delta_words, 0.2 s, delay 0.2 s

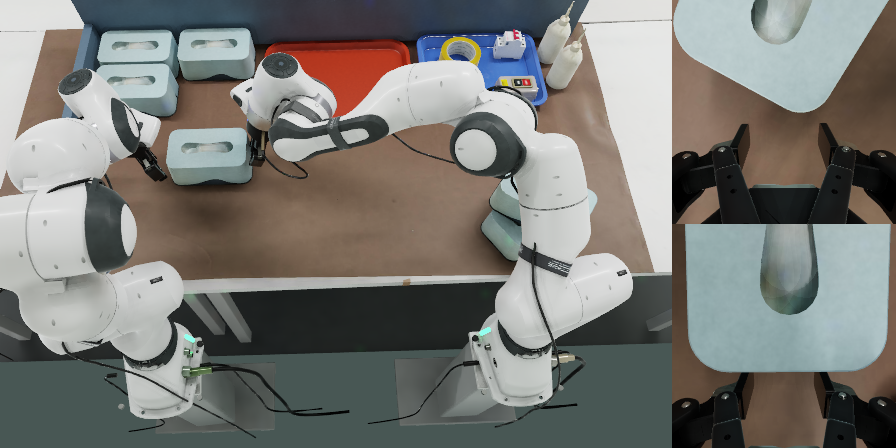R -209 1130 738, -30 95 2, -4 -3 100, 52. L -441 1111 684, 14 99 5, 52 -3 -85, 63. Camera 1175, 0 90 43, 100 0 0

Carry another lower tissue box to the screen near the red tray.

R right 17 up 10 near 1 tipnear 2 tipright 1 open 1 L right 37 up 19 near 58 tipnear 4 ccw 22 tipleft 6 open 5
